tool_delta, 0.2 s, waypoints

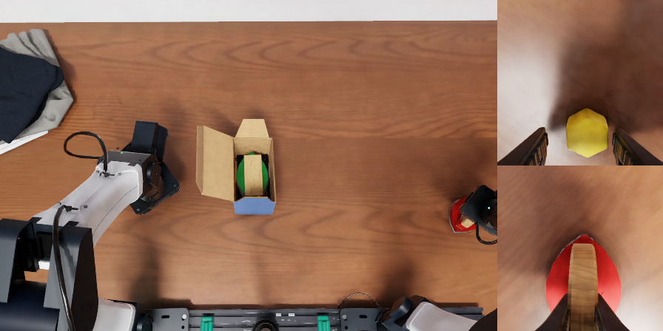R 485 735 170, 26 91 32, 78 -1 -62, 16. L -207 777 213, -11 99 11, 80 2 60, 42. Camera 795, 0 94 34, 100 0 0

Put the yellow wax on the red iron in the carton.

R500500500500500500484 L501501503500500498499
